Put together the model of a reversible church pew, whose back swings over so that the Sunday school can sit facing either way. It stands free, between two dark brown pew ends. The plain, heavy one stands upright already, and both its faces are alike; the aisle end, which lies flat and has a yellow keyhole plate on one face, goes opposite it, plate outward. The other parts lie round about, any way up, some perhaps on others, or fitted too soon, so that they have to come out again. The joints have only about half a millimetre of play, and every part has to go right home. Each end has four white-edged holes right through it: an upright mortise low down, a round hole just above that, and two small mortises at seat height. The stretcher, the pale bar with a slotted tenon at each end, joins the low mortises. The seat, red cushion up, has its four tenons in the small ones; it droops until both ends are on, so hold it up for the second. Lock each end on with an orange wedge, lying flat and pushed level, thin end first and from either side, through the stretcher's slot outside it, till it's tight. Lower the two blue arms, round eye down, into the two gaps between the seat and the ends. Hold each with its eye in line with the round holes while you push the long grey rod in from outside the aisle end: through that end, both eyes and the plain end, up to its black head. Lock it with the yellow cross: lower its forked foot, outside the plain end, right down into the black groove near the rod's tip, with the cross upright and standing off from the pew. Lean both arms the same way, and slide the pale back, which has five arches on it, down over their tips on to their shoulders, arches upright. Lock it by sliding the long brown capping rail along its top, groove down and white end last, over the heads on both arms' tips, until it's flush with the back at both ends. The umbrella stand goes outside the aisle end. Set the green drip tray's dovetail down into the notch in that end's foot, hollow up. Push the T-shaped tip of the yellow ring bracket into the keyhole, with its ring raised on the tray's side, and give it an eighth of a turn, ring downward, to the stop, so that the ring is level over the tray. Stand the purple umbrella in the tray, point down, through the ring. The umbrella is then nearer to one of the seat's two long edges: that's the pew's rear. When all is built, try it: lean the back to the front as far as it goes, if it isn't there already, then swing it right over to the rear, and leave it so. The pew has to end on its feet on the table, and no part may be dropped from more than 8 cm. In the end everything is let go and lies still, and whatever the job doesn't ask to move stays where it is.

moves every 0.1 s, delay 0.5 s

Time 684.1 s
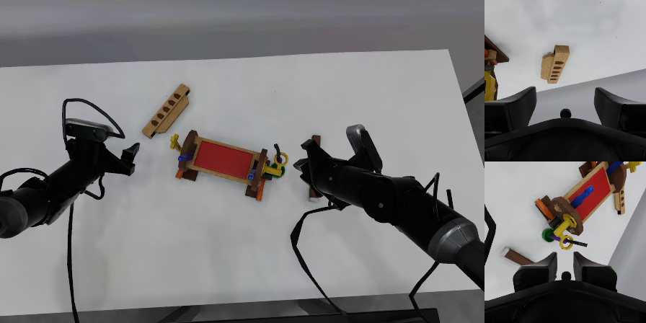C571 R532652297465583543445444563023 L434668322526564572408493540069

R495481489530469484506 L516506510502504498500
R493481488530467485506 L511500503501503498500
R490480486529466487500 L509498502501502498500
R489480485529466488500 L508499501501502498500
R488480484528466490500 L508499501501502498500
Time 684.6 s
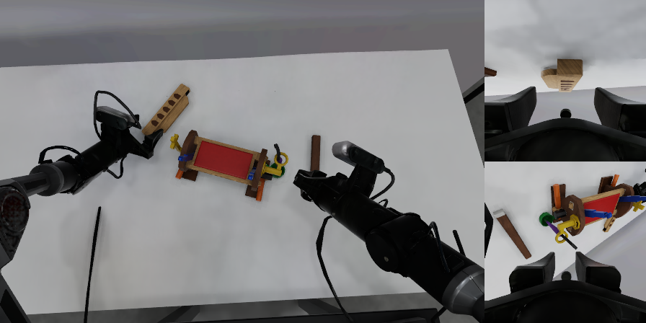C571 R533648291465572559414450510029 L443686340546553571416501554069

R486482483527464490500 L507499500
R485483481526463491500 L505499500
R482486480524461492500 L503499500
R480488480523460493500
R477495483519459494500
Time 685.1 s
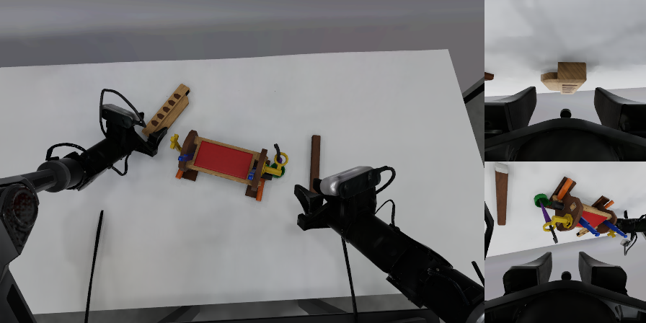C571 R531643287451559564413472460035 L444686341547552571417501555069

R475499488516459495500
R482499491510472498500
R489498492505484500500
R495497493502493501500
R497497495501496502500
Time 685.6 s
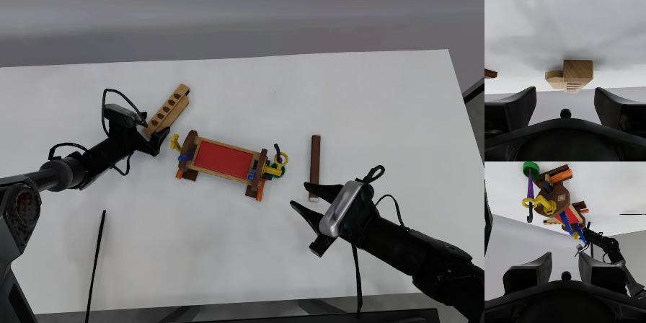C571 R526639281428547551442501418035 L446686341549551571417502556069

R497497495500497502500
R497497495500497502500
R498498496
R499499498
hold
